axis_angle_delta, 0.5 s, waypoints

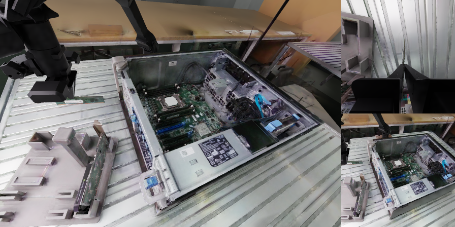R 416 -132 93, 1 0 -100, -94 -35 -1, 1. Camera 678 157 398, -66 2 -75, -13 98 14

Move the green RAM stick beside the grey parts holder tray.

position: -0.2 0.4 -4.0; rotation: 0.34 0.85 -0.40 0.8; gripper: 0.0
